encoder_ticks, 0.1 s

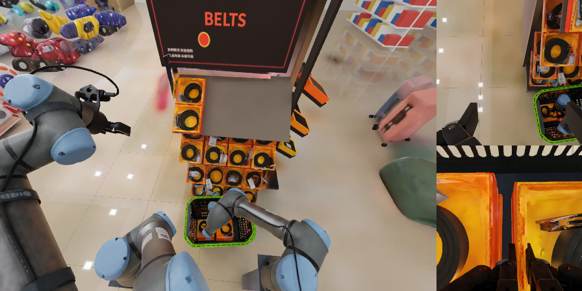R joints -38 -211 -51 -20 101 -138, 353 8 159, -28 -4 -96, -13 99 0, 10. L joints -45 -53 -110 -86 71 41, 369 364 1306, 48 1 -88, -1 -100 -2, 88. Camera -48 -45 1777, 64 4 -77, 8 -100 1
1613,-357,1472,1818,3198,481,10,1534,1446,802,1075,2856,2513,88

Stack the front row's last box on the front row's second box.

1613,-362,1481,1815,3199,481,0,1534,1446,802,1075,2856,2513,88
